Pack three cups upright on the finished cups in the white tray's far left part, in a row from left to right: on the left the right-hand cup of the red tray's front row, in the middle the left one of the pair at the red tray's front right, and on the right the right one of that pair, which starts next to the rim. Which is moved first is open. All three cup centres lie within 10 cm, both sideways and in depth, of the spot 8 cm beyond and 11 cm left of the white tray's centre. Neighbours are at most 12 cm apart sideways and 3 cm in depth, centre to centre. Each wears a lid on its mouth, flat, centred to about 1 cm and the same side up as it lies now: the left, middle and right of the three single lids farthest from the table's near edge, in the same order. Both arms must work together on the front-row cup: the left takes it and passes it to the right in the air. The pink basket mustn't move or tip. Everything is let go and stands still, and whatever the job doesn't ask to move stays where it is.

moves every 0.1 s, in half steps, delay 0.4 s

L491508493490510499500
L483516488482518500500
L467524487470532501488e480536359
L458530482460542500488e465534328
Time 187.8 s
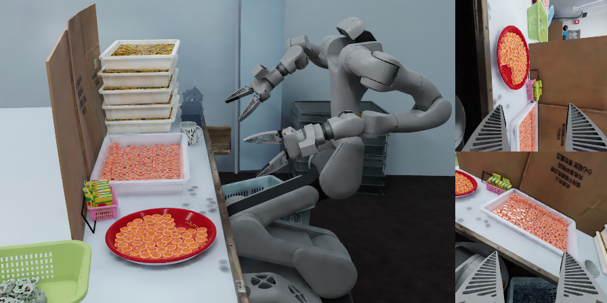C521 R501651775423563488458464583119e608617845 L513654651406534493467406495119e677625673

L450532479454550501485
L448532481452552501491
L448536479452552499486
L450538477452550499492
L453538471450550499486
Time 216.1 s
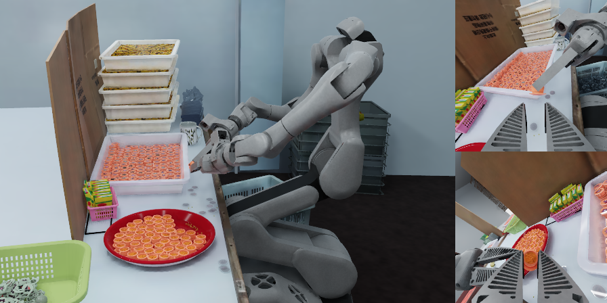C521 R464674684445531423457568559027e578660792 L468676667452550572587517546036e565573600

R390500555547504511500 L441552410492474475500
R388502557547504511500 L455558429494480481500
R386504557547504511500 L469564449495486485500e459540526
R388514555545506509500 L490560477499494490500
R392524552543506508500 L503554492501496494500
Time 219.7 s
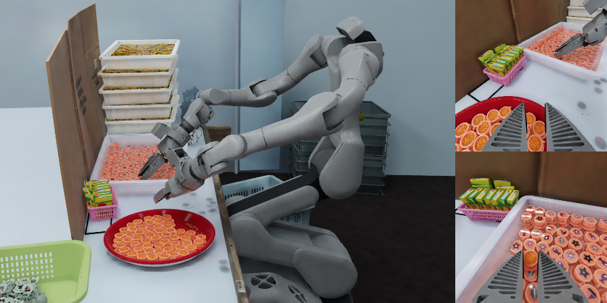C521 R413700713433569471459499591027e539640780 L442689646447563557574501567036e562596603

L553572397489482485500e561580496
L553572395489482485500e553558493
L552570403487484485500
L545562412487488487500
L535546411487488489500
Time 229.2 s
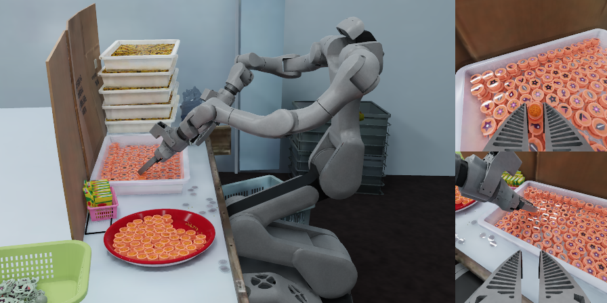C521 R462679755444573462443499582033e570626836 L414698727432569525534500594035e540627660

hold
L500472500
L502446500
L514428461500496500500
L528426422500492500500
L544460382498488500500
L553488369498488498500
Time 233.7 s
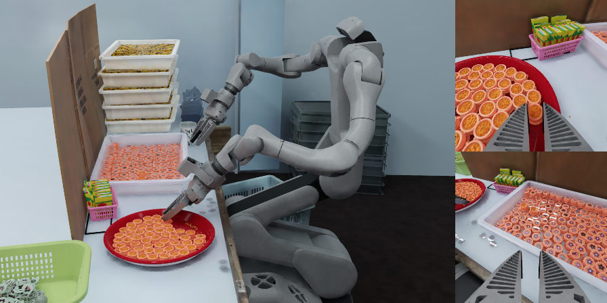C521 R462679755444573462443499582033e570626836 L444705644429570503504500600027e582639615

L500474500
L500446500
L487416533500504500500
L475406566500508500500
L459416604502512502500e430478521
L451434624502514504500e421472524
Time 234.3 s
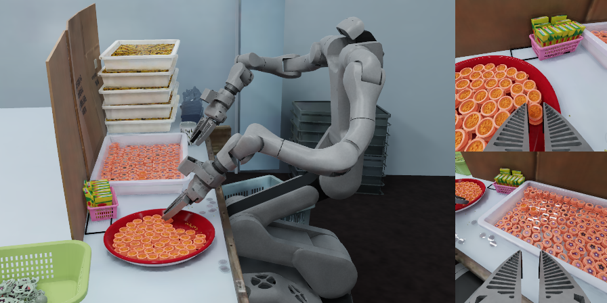C521 R462679755444573462443499582033e570626836 L445701643429571503504500600027e580638616

L448444621500512504500
L445442623502512504500
L448454637502514502500e417462546
L448462637502514502500e417450542
L441466627502512502500
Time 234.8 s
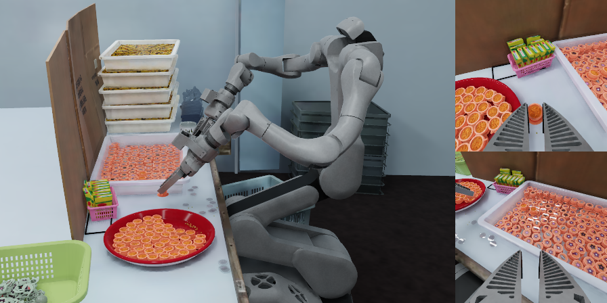C521 R462679755444573462443499582033e570626836 L437686666430571508513501599027e566634621

L441476631504512502500
L444494635504514502500
L446504635502514502500e437446570
L446510633502514502500
L443510631502512504500
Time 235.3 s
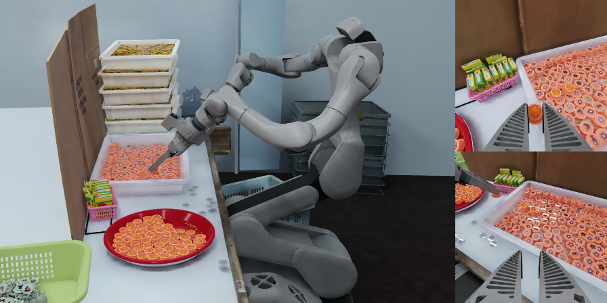C521 R462679755444573462443499582033e570626836 L426682700432571517526501597027e547626635

L452518616502510504500
L461522605504510502500
L474528564502506502500
L483530530
L493528511
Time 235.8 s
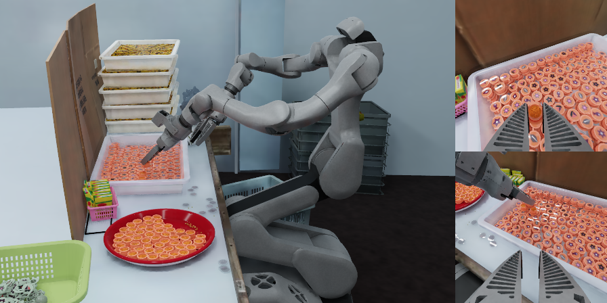C521 R462679755444573462443499582033e570626836 L416689731434571525537501593027e534615654

L497520506
L497512506
L500512504
L500506504
L500500504
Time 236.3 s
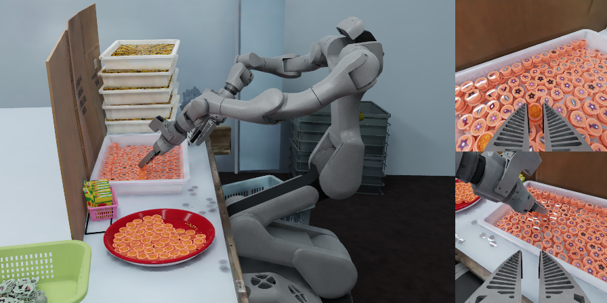C521 R462679755444573462443499582033e570626836 L412697739435571527539501592027e531609666

L500500504
L500498504
L500498504
L500498504
hold
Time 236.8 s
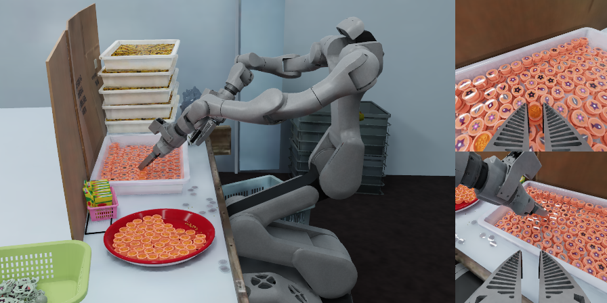C521 R462679755444573462443499582033e570626836 L412698739435570527539501592027e532610667

hold
hold
hold
L500500500502500500514
L500500500502500500507
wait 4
L500470500
L500442500
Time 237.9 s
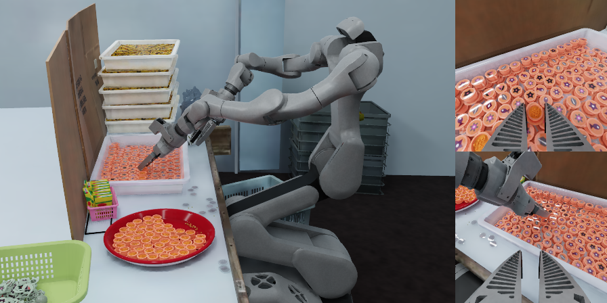C521 R462679755444573462443499582033e570626836 L412699740434570528539500592034e532610665

L533436475
L535462471
L561478452496504500500
L591484433
L615494413
L628516406
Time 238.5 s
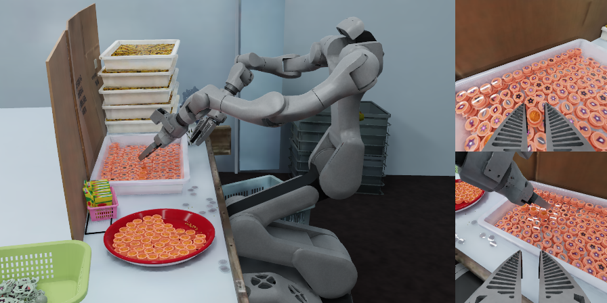C521 R462679755444573462443499582033e570626836 L416687737434569529539500592034e535614656

L630516408498504498500
L630518410e597530391
L628520408e600506387
L618514401496502500500
L618512403
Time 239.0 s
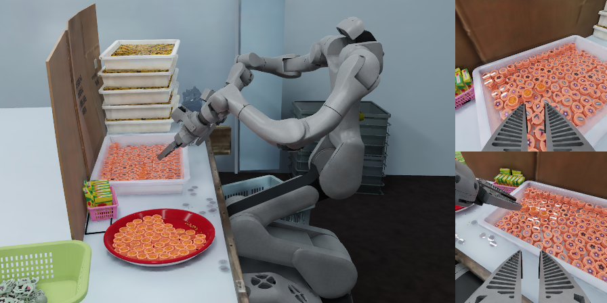C521 R462679755444573462443499582033e570626836 L440681719434568530541499591034e551628633

L600558428
L578600447498502498500e594480443
L537608476e551494475
L505598492
L488570503
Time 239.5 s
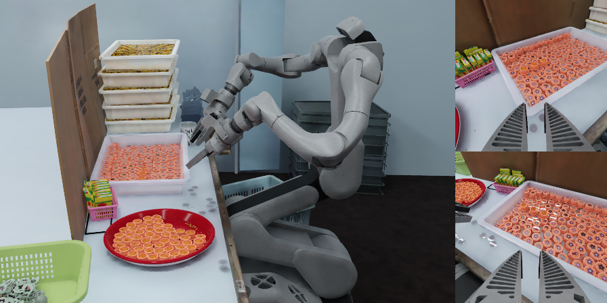C521 R462679755444573462443499582033e570626836 L467684699434568531543501590034e573630612

L489546505
L494522503
L498508502
hold
hold
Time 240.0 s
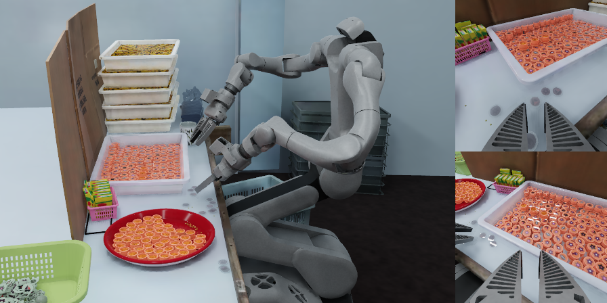C521 R462679755444573462443499582033e570626836 L471705696435569531544501590034e582631608

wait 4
L485506507
L472512515
L470510517
L475506514
L481504508
L485502507
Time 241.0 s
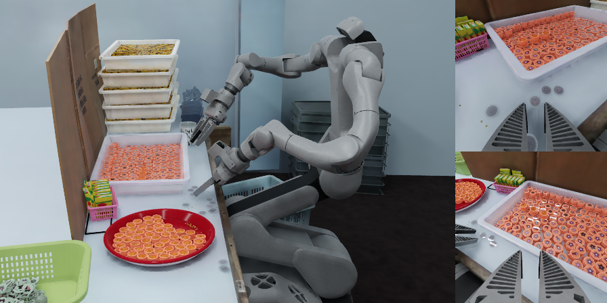C521 R462679755444573462443499582033e570626836 L468708698435569531543501590034e580632610

L494502503
L500500500
L500500500
L500508500
hold
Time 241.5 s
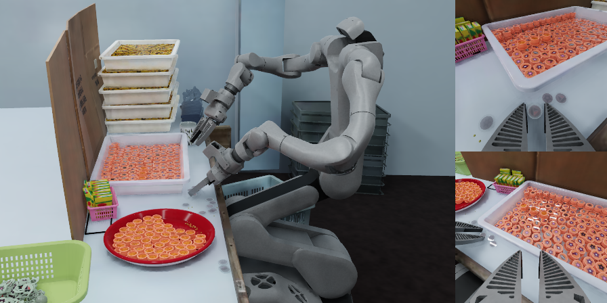C521 R462679755444573462443499582033e570626836 L465709700435569531543500590034e577634612

hold
hold
hold
hold
hold
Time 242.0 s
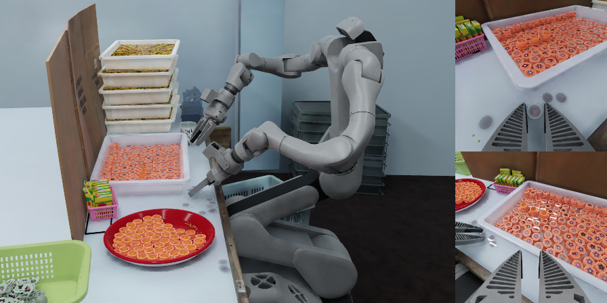C521 R462679755444573462443499582033e570626836 L465709700435569531543500590034e577634613

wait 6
L500500500500500500495
L500500500500500500495
L500500500500500500494
L500500500500500500494
L500500500500500500494
L500500500500500500494
L500500500500500500495
L500500500500500500495
L500500500500500500507
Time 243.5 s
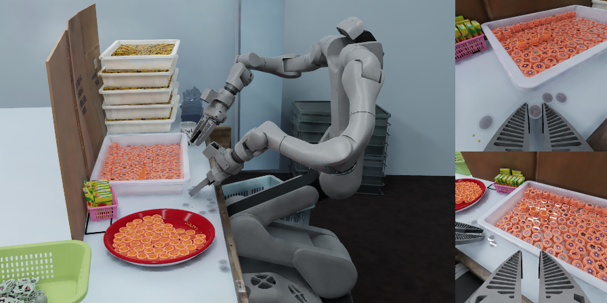C521 R462679755444573462443499582033e570626836 L465709700435569531543500590026e577634613

hold
hold
hold
L500500500500500500514
L500500500500500500508
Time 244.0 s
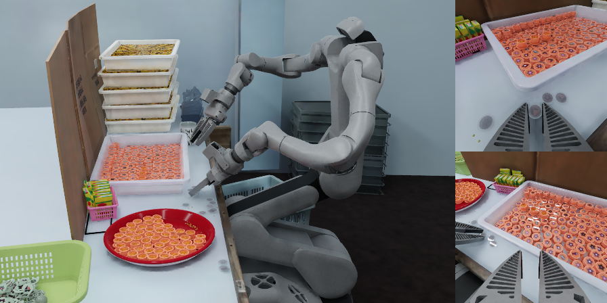C521 R462679755444573462443499582033e570626836 L465709700435569531543500590026e577634613

hold
hold
hold
hold
L498498500
